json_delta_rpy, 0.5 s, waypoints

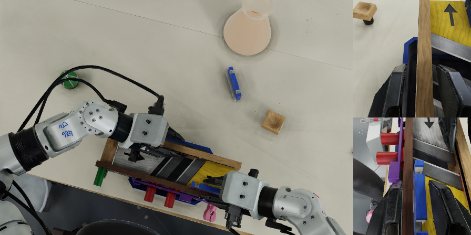R 191 -80 125, 5 87 -50, 100 -6 0, 22. L 257 -10 106, -4 -86 -51, -100 5 0, 25. Camera 102 -44 918, 25 6 -97, 22 -98 0

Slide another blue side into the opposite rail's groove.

{"right": {"position": {"x": 44.5, "y": 2.6, "z": 26.5}, "rotation": {"roll": 2.2, "pitch": -1.7, "yaw": -9.7}}, "left": {"position": {"x": 0.7, "y": 33.7, "z": 22.3}, "rotation": {"roll": -0.4, "pitch": 0.3, "yaw": -0.1}, "grip": 0.31}}
